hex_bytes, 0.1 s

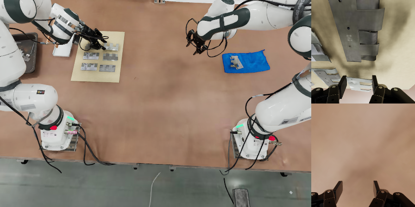R 229 939 726, -26 97 0, 61 16 -78, 62. L -318 1036 829, 62 78 -3, 4 1 100, 52. Camera 1067, 2 93 37, 100 -2 0

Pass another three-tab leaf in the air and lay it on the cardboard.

82B8367F07F380F7D84B88057FC80F800800800A33
